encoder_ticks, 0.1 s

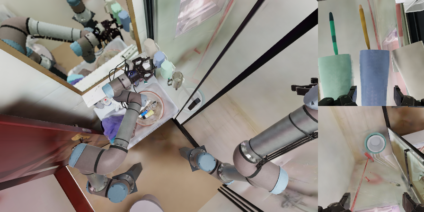R joints -140 -101 -21 -131 111 -47, 262 -674 842, 46 1 -89, -2 100 1, 87. L joints 58 -58 79 -196 -129 12, 664 -152 603, 32 -95 -6, 94 31 15, 66. Camera 228 -50 1459, 20 -7 -98, -31 -95 0
455,903,1813,553,3313,1515,87,2706,1386,2942,-177,580,2189,66

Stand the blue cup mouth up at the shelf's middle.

455,903,1813,553,3313,1515,88,2679,1426,2881,-158,608,2194,66
